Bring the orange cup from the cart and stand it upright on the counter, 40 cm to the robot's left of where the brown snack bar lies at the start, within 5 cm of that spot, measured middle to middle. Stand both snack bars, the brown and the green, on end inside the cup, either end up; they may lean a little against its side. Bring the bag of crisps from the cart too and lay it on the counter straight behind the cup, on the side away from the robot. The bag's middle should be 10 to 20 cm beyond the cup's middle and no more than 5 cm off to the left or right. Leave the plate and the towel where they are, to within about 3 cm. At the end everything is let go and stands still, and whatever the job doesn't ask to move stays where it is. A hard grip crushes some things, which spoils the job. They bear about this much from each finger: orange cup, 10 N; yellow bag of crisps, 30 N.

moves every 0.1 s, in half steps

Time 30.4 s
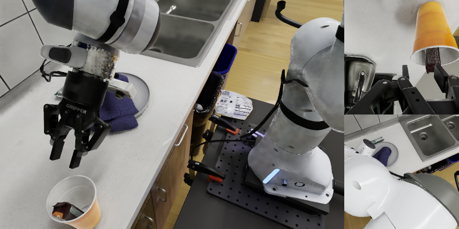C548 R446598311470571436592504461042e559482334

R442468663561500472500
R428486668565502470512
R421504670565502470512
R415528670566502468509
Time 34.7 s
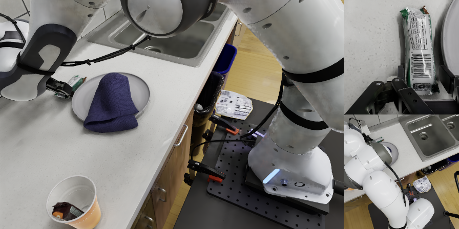C548 R407636401519587545594498465052e500527344

R488508508498498506492
R488506506498498506489
R489506504498498506495
R490506503498498506490
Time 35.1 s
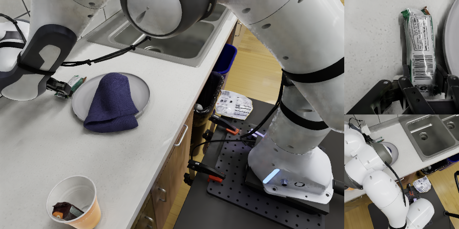C548 R407636402519587545594498465040e500527345

R492506504498498506494
R493506502499498504461
R496506502498498503465
R498498499498498503465
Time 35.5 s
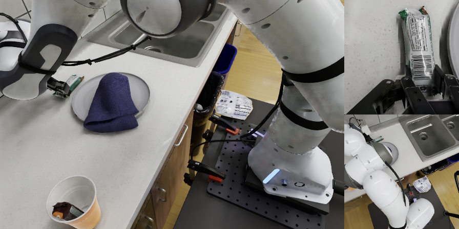C548 R405636402517588545594500466034e500528345

R501490498496498502466
R505462491492500504490
R508434486488500503490
R517392470475500508490
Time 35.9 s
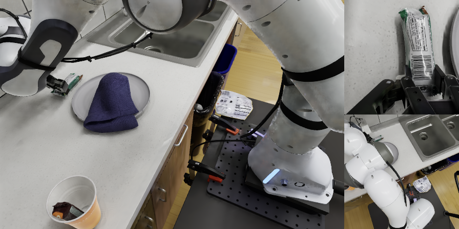C548 R403633403514589543594502465034e501525346

R526360454463500511490
R545334431445500518490
R560320412433500520490
R576326392429498522490
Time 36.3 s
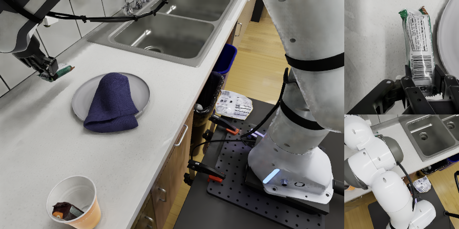C548 R403612397503598521593505463034e511512350

R587340378426498523490
R598368351427496521490
R605390333427496521490
R609408321429494522490
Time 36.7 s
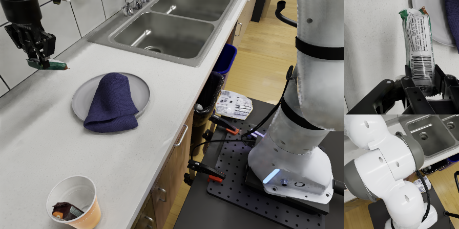C548 R411592379489598485592505460034e528497351

R613418316431494522490
R615420318433494523490
R613420319433496523490
R612416321433496526490
